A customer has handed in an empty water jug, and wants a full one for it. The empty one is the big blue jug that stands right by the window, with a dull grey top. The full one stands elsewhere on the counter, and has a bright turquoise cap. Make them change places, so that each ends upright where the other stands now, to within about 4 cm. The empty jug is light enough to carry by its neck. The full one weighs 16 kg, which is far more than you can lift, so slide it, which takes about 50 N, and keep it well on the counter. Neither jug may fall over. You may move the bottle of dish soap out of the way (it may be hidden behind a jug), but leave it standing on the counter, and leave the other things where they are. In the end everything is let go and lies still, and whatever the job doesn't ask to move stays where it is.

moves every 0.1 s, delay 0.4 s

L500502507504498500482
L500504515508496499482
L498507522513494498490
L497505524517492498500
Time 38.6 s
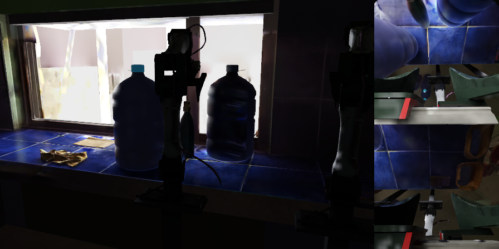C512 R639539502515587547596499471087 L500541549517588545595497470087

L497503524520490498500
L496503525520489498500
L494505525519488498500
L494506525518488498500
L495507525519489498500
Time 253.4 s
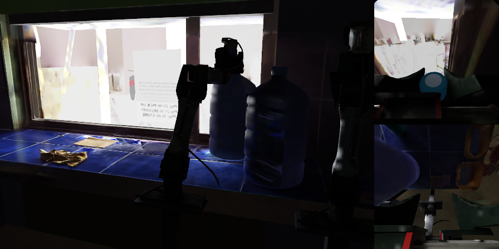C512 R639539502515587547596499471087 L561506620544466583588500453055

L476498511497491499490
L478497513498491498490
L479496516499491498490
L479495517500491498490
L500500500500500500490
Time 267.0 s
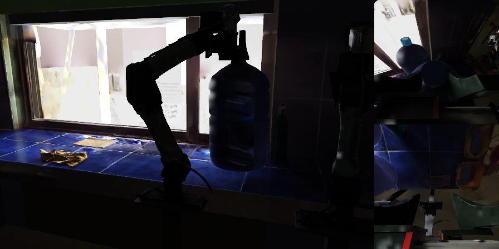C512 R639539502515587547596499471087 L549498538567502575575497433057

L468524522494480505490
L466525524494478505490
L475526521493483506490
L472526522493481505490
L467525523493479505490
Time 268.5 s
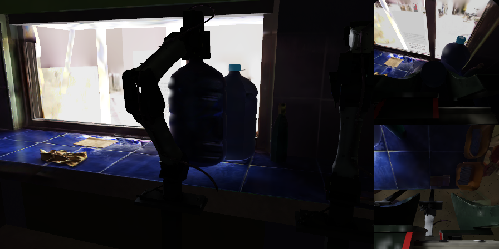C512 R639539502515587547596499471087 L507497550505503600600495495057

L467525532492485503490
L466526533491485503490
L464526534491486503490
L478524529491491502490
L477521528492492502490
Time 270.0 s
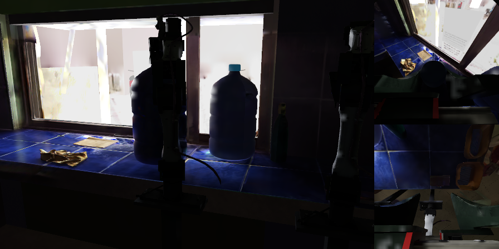C512 R639539502515587547596499471087 L465502569452506588588497548057

L468517525495492500490
L472521522495493500490
L476521519495494500490
L482525516495495499490
L486528513494496499490
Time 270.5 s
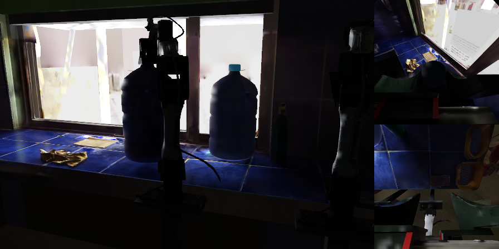C512 R639539502515587547596499471087 L453502576443506582582497557057

L487530512494497499490
L488535513493497499490
L489542512491497499490
L491543511490498498490
L492540509491498499490
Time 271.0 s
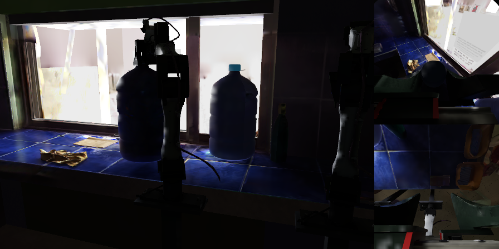C512 R639539502515587547596499471087 L448503579439504579579496561057

L492537508492498499490
L493533507493498499490
L493528505493498499490
L493525504493498499490
L493523504494498499490
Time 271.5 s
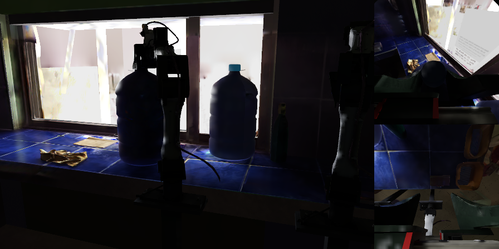C512 R639539502515587547596499471087 L446507580438505578578496562057

L493523504494498499490
L493523504494498499490
L494521504494498499490
L496516504495499499490
L498511504496500500490
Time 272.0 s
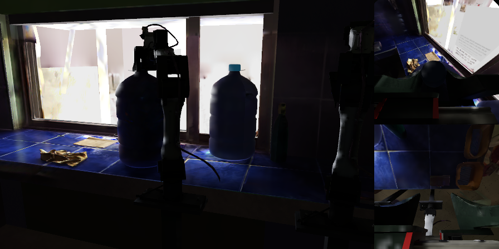C512 R639539502515587547596499471087 L446510581438505578578496562057

L499509504497500500490
L499509504497500500490
L499509504
L499509504497500500531
L499509503497500500531
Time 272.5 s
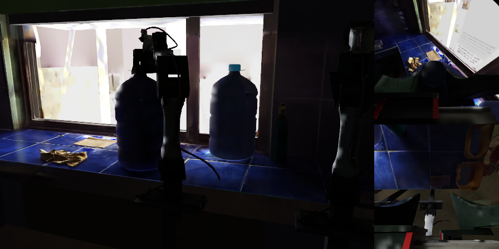C512 R639539502515587547596499471087 L445512581437508577577498564057

L499509503497500500525
L499511502496500499500
L500510502496500499500
L500508501497500499500
L500504501
L508499491500500501500
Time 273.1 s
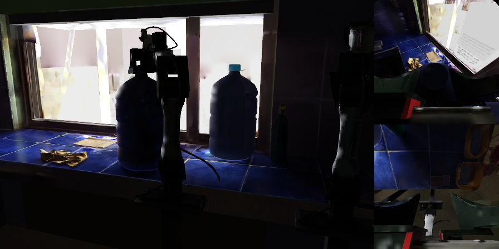C512 R639539502515587547596499471087 L445512581436507577577497564086

L515497483501500501500
L521495473502500502500
L525490469504501503500
L522489469504500503500
L517491475503499502500
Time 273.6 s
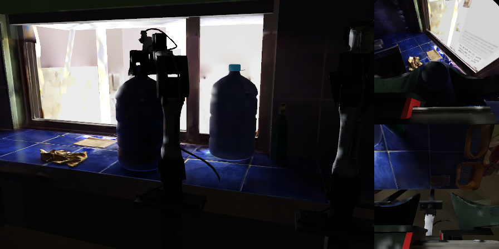C512 R639539502515587547596499471087 L444514581436509576576499564086

L514495481
L511499484501500501500
L510501485
L510500487501500501500
L510499488
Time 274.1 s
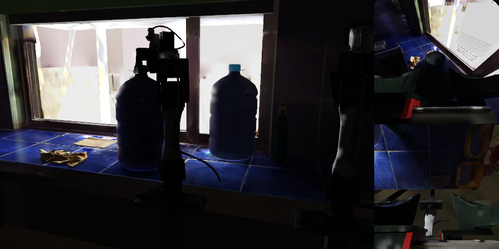C512 R639539502515587547596499471087 L452511572436504577577499564086

L509500488
L508499488501500501500
L508499489
L506500491
L505501494
